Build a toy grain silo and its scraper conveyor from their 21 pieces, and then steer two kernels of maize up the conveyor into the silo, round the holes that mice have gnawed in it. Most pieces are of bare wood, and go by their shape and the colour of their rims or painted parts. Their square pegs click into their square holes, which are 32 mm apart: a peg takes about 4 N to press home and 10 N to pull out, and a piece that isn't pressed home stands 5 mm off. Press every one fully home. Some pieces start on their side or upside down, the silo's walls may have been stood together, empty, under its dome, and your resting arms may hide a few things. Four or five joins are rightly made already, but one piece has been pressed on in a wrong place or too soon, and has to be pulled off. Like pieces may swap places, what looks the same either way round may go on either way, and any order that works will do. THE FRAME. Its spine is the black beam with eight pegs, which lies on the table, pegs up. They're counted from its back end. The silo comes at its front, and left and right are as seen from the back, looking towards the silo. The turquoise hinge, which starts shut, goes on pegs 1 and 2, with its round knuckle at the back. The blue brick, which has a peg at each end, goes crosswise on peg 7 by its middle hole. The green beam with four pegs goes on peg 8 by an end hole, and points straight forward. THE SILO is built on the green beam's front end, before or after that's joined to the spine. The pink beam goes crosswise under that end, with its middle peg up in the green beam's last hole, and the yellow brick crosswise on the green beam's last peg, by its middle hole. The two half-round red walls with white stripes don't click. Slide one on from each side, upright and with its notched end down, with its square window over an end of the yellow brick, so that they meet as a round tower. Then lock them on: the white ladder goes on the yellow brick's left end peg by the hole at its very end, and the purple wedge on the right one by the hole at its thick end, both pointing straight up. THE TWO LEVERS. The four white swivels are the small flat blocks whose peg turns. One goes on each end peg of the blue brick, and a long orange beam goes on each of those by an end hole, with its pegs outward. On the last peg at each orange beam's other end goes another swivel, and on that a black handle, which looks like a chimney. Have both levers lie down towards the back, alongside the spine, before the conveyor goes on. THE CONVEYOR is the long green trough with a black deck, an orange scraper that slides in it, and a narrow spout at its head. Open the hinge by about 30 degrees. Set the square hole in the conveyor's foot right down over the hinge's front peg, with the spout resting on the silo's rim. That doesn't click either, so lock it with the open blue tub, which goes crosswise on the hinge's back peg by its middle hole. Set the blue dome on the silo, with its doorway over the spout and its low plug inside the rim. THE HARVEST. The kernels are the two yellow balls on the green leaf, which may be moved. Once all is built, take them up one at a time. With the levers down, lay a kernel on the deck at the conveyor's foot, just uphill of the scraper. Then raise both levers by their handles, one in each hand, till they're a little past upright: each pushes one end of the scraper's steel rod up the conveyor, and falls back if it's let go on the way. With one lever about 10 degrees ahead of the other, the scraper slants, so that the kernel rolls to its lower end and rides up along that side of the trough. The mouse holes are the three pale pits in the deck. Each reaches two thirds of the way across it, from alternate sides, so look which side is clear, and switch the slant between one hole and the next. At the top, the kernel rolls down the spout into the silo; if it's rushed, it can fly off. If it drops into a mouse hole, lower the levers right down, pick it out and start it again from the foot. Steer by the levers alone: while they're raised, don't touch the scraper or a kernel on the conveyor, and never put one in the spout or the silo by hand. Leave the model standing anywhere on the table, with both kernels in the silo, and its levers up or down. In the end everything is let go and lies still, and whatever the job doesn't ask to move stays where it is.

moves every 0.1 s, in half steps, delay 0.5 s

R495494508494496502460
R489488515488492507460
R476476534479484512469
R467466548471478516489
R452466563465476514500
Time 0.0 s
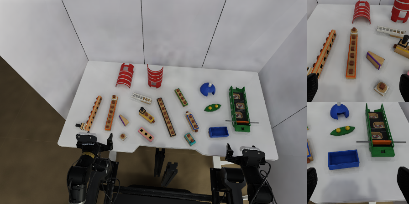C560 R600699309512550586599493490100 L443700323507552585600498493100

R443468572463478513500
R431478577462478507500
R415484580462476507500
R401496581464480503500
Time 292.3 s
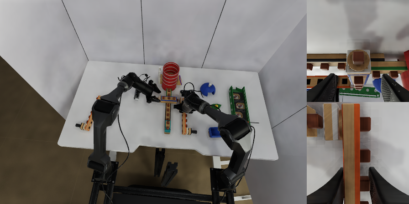C560 R550741375502596527600500494027 L513732393570572497505498600054

R504500498
hold
hold
hold
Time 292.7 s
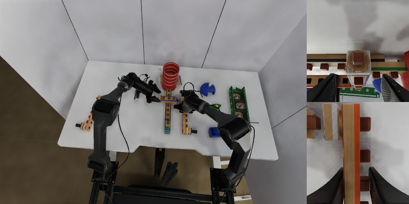C560 R550741375503596527600499494027 L513733393570572497505499600054

hold
L512512499
L524524498
L532532498
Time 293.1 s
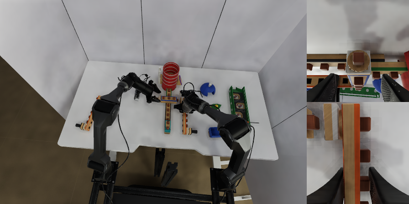C560 R551741375503596527600498494027 L513733393570572497505499600054

L534536500500500500500
L528528500
L522522500
L512510501
L506502504
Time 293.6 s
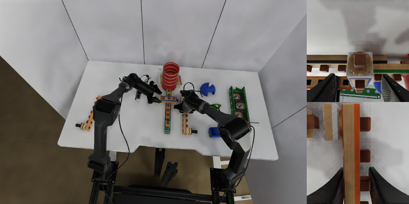C560 R551741375503596527600498494027 L516735392570572497505499600054

hold
hold
L500498502502502498460
L500500500500502498460
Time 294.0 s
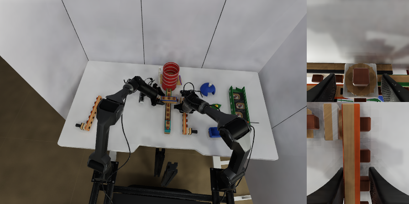C560 R551741375503596527600498494027 L520740392569572497504500600054

L500500500500502500460
L498500500500502500470
L498500500500502500470
L498500500500502500470
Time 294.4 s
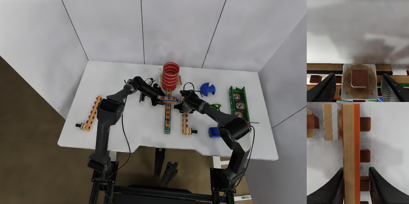C560 R551741375503596527600498494027 L520740392570572497504500600041

hold
hold
hold
hold
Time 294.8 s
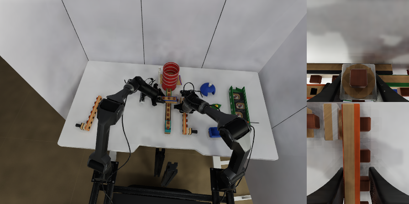C560 R551741375503596527600498494027 L521740392570571497505500600031

R494498502
R488498507
R486498507
R484500503
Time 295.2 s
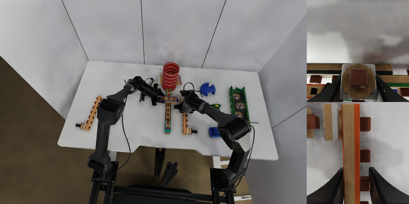C560 R551741375503596527600498494027 L521740392570571496505500600031

R484502499
R484502499
R490504499
R494504496
R496504496
R496504496
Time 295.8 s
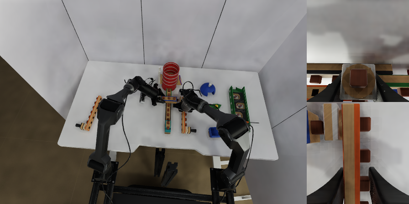C560 R549740376503596527600499494027 L521740392570571496505500600031

R496504496
R496504498
R496502498
hold
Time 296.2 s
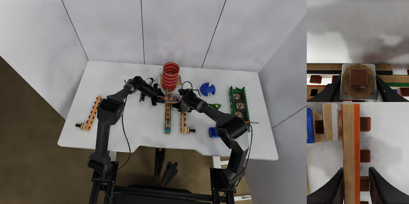C560 R548741376504596527600498493027 L521740392570571496505500600031

hold
hold
hold
R494500502
R486500503
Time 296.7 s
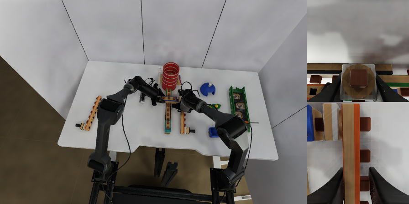C560 R548741376504596526600498494027 L521740392570571496506500600031

R480500501 L506500500
R478502502502500500490 L512500499
R474502502 L518500499
R470502504502494502490 L524500496
R470502502502496504490 L522500496
R470502502502498504490 L522500496
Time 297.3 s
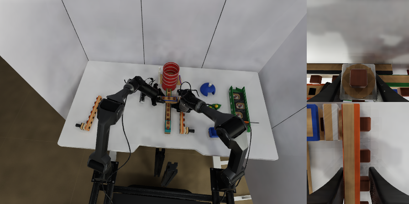C560 R546741376504596526600498493027 L520740393570571496506500600031

R474502502503494508490 L522500494
R476502502503490510490 L522500494
R478502502504486506490 L522500494
R480502503504482502490 L522500494
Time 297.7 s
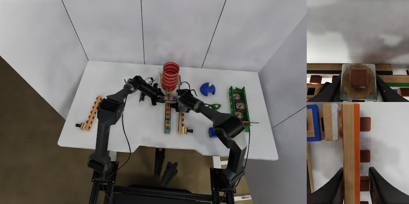C560 R546741376506596526600496491027 L520740393570572496505500600031

R480500501504488500490 L522500494
R478500502502492498490 L520500493
R476502500502494502490 L518500493
R472502500503494508490 L514500493
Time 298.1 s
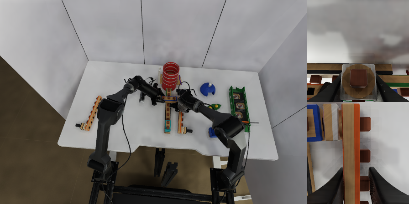C560 R545741376506596526599496490027 L520740393570572496505500600031

R480502499503492508490 L506500494
R490502499503492508490 L500500494
R498502498505490508490 L496500494
R506504498503492508490 L490500495
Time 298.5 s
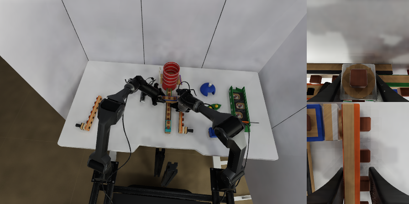C560 R546741376508596526599494491027 L521740393569572497505500600031

R504502498502494506490 L490500495
R498502498500496504490 L490502495
R496502496 L490502497
R496502496 L492500497
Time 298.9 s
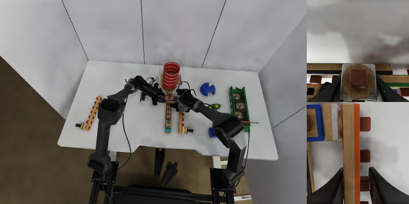C560 R546741376507596526600495492027 L521740393569572497505500600031

R496502496 L492500497
R496502496 L492500497
R496502498 L492500497
R496502498 L492500497
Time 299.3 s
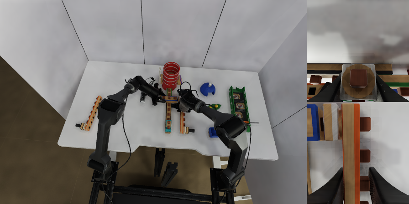C560 R547741376505596527600496493027 L521740393570572497505499600031

R496500498 L492500497
L494500498
L494500498
L496500498
L496500498
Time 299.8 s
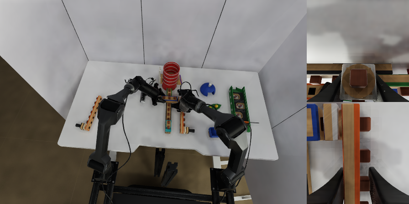C560 R547741376504596527600497494027 L521740393570571497505499600031

L496500498
L496500498
hold
hold
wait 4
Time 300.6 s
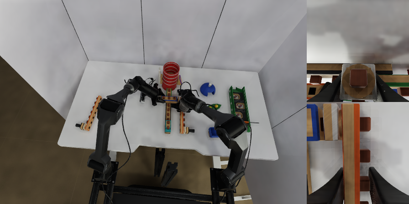C560 R547741376504596527600498494027 L521740393570571497505500600031

R496500500
R490500501
R484500501 L506500500
R480500503 L512500499
R476500504498498500490 L518500501
R472500504 L524500500
R472500504500502502490 L522500500
R472500504500506502490 L522500500
R478502506503500508490 L522500500
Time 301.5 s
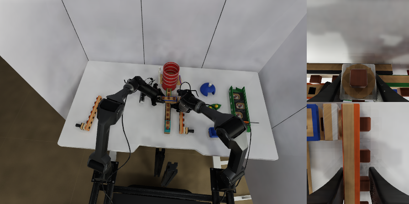C560 R546741376504596527600498493027 L520740392570571496505500600031

R482502505503492514490 L522500500
R486502507503486508490 L522500500
R488500507502482500490 L520500501
R484498505502492494490 L520500501
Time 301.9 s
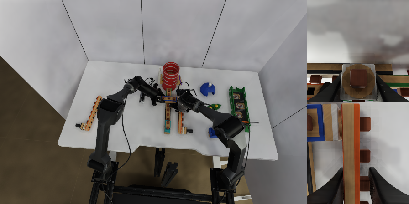C560 R545741376506597525600497491027 L520740392570572496506500600031

R482498505501500490490 L520500499
R480500503502500496490 L520500499
R478500504504496504490 L516500499
R488502505505494508490 L510500499
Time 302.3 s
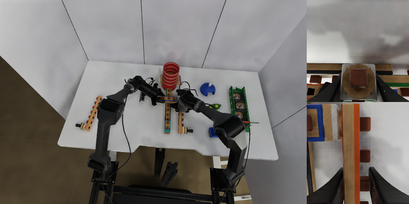C560 R545741376503597525600498494027 L520740393569572496506500600031

R498502504505494508490 L506500500
R506502504502494506490 L500500500
R514500503502494504490 L494500500
R512500501 L496500500
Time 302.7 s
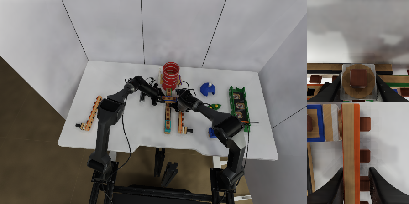C560 R545741376507597524600495492027 L521740393569572496506500600031

R510500501 L496500500
R510500501 L496500500
R510500501 L496500500
R510500501 L494502500
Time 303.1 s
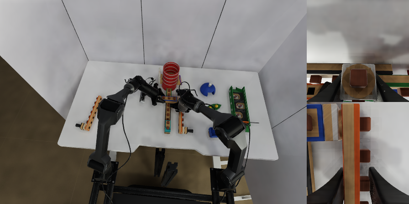C560 R546741376503596526600498494027 L521740393569572496506500600031

R508500501 L496500500
R506500502 L496500500
R504500500 L496500500
L496500500
